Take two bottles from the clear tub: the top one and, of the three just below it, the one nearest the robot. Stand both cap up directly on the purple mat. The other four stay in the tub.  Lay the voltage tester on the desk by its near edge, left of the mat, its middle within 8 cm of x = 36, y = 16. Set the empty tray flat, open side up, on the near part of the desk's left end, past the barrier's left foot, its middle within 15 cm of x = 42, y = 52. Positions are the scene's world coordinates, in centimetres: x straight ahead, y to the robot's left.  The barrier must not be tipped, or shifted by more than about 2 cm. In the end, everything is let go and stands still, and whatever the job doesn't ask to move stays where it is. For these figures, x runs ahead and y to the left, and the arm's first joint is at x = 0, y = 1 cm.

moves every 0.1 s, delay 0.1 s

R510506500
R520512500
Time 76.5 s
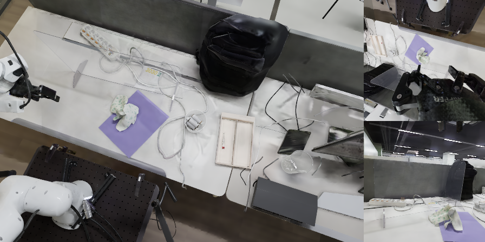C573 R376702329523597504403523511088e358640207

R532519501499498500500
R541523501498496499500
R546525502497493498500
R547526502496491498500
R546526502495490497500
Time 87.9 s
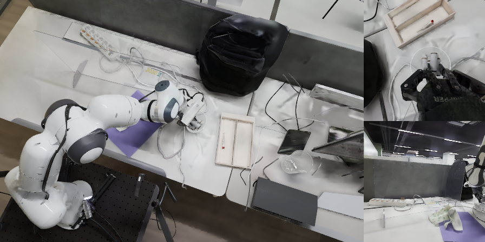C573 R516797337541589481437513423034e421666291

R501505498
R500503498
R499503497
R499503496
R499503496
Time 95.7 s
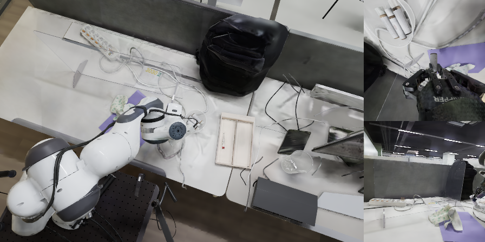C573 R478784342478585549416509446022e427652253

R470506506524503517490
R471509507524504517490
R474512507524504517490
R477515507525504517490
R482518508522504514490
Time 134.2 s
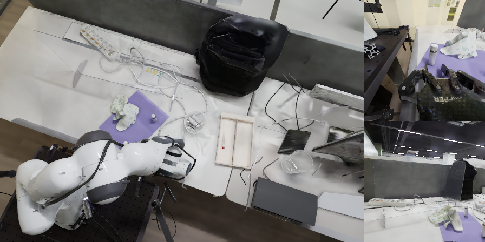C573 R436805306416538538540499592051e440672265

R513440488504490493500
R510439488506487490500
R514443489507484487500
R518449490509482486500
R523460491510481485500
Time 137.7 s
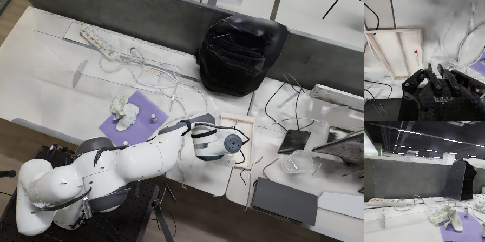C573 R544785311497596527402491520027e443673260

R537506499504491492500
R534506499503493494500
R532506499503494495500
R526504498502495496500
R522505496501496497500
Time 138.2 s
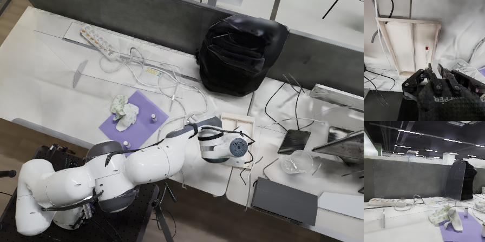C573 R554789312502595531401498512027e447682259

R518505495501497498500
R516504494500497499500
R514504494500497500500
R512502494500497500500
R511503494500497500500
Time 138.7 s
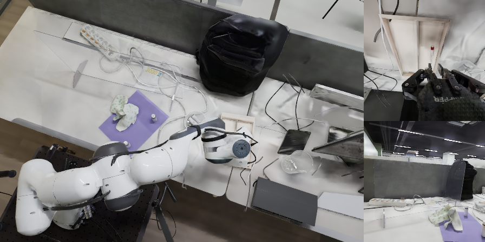C573 R558792313503595532401499512027e449689259

R510503494500497500500
R508502494499496500500
R507500494499496499500
R506498494499497499500
R505496494499497499500
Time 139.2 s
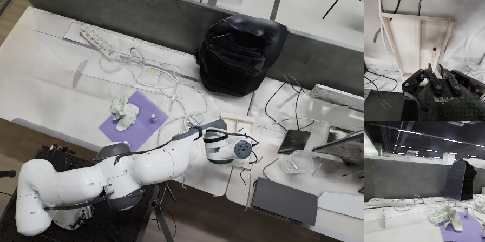C573 R560794313503595532401499511027e450693260

R505495493
R505495493
R503496494
R502498495
R500500496
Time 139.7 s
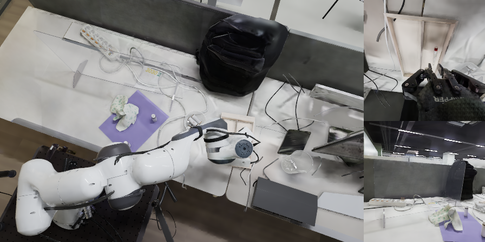C573 R561793312503595531400501509027e451693260

R500501498
hold
hold
R499499502
hold
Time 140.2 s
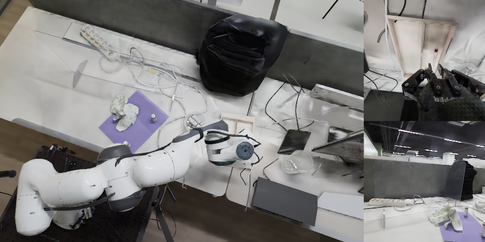C573 R561793311503595532400500509027e451694259

hold
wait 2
R498507501500501500494
R497514502500501500494
R495521503
R495526505500502500500
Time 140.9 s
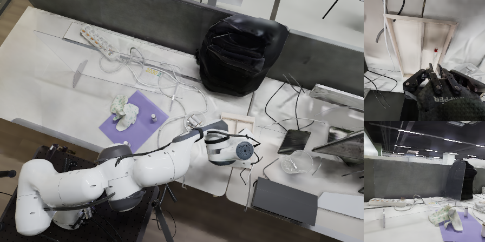C573 R561795311502595532400499509021e451694259

R496529505
R498529506500503498500
R499527505500503498500
R499524504500503498500
R500520503500503498500
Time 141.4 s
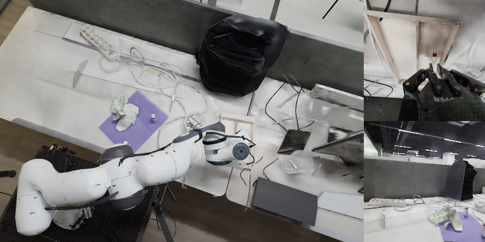C573 R558804312501595532400498509021e452699260

R501517503500503498500
R501514502500502498500
R502511503500502498500
R503508503500502497500
R504505503500502497500
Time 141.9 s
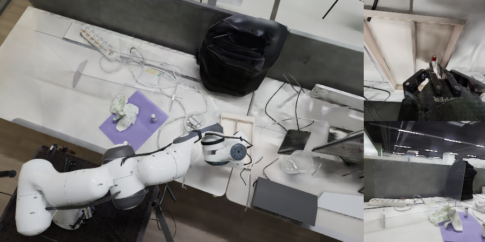C573 R557809312500595532400497510021e452701260

R504504502500502497500
R503504502500502498500
R503504502500502498479
R503504502500502498479
R502504502500502498483
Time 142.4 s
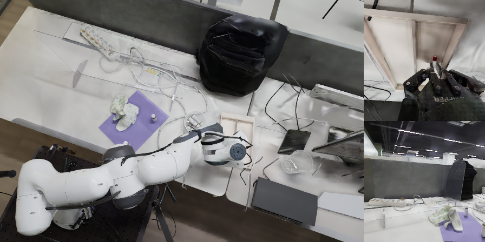C573 R558810313502595532401499510013e452701260

R500504501500501499491
R499498500500501500491
R498491499500501500491
R497479499
R496467499
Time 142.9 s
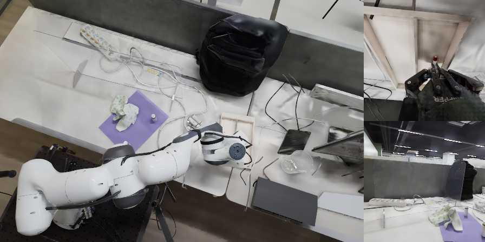C573 R559810313504595532401500510009e452701260

R492457499
R487451499
R481454498500501503491
R477459498500501504491
R475468496500501504491
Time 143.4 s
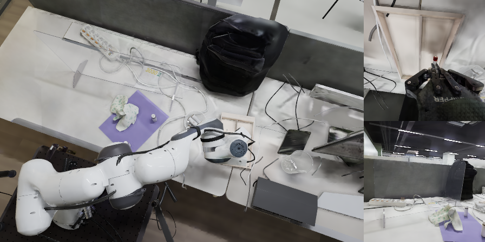C573 R560798315506595532401503510009e451694260

R475474496500501504491
R479481495501501504491
R483486494501502504491
R486489494501502503491
R488490494501502503491
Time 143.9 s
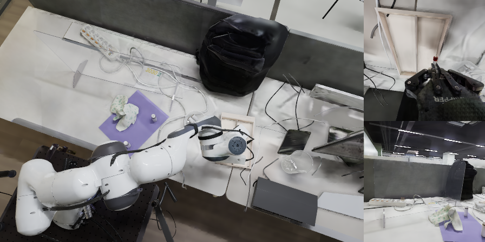C573 R556793315505595531400502510009e449687260

R489490495501502503491
R490489496501502502491
R491490497
R492493498
R494497499
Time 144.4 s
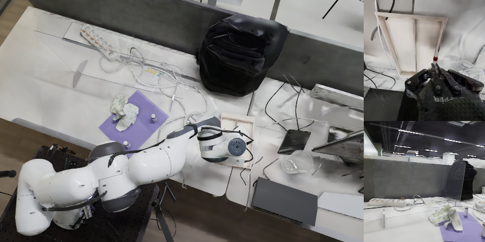C573 R555791314504595532401501511009e448684259

R497501500
R499503501
R502503501
R503502501
R504501502
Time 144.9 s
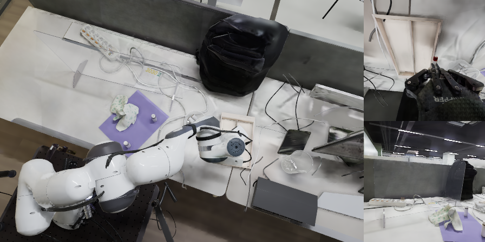C573 R553790313503595531401499512009e447682259

R504501502
R504501502
R504501502
R503501502
R503501501
R503501501
R503502501
R503502501
R493495502
R484488503
R471482504500501500491
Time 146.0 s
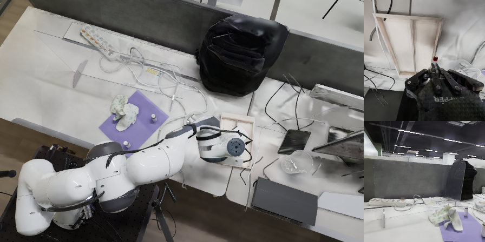C573 R553790314504595532401500512009e447681259

R458476503
R447474502499503501491
R440474500498504502491
R435478498498506502491
R433482497498507501491
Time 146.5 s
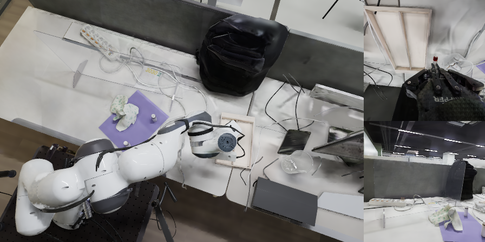C573 R544785320505594534401500514009e442672259

R432487497497508501491
R432490497497508501491
R433492497497509501491
R434493498497509500491
R435493497497509500491
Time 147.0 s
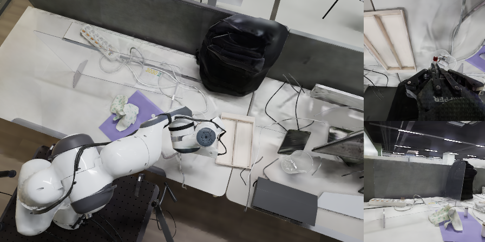C573 R526782324507594534403499524009e433659259

R435493497497508500491
R436492497497508500491
R437491497497509500491
R438491497497509500491
R438491497497509500491
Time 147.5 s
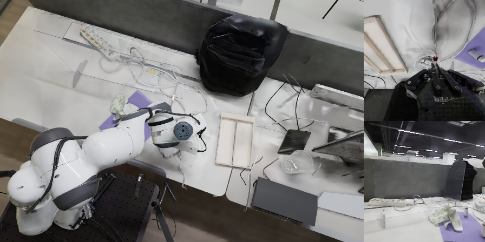C573 R508783328510594532406499533009e424651262

R438492496498509500491
R439492496498509499491
R440492495498509499491
R441492495497508499491
R441491496497508499491
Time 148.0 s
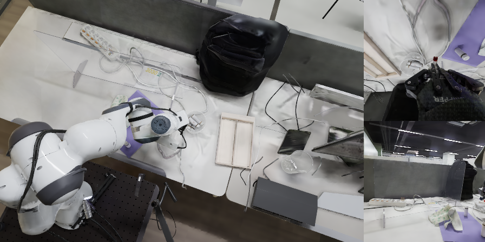C573 R490783333513594531410498543009e415645265

R442491496498509499491
R443491495498509499491
R443492493498509499491
R444492492498509499491
R445492492498509499491
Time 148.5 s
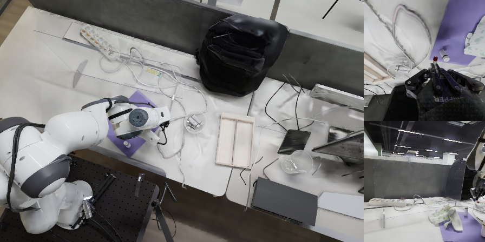C573 R472783338515594529415498552009e406641268

R446491492498509499491
R447491492498509498491
R447491491498508498491
R447491491499508498491
R446491491499508499491
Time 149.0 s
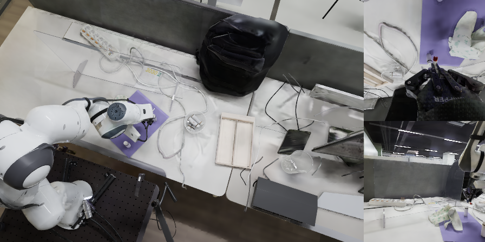C573 R454783341519595526421499561009e395638271

R446491492499508499491
R445492492500508500491
R442492493501509501491
R438494494501509501491
R434496494501510502491
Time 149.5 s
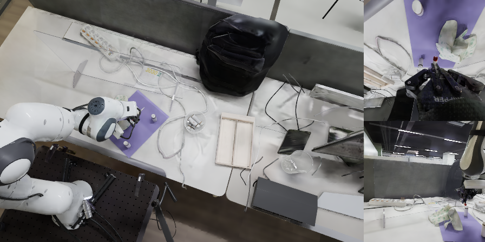C573 R440781343524594523426502568009e384636271

R431498493501510503491
R430500492501511504491
R432501489499511504491
R436501488499511504491
R441499488499510503491
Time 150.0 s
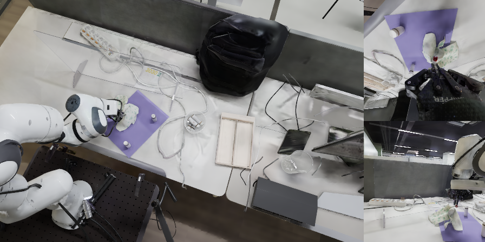C573 R419781346526594522434501575009e379634268

R445498488499509503491
R446498486499509502491
R445498484499508502491
R445499481499508502491e518496473
R446499480499508502491e517496475
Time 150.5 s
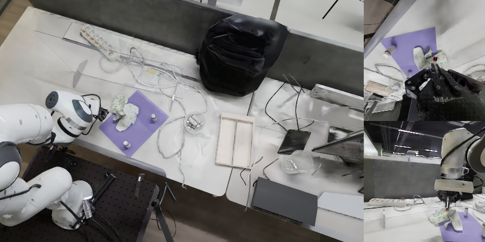C573 R401781346528594519443500582009e379633263

R447501479498508502491
R448503478498508502491
R450507477498508501491
R450510476498509501491
R452516477497508501491
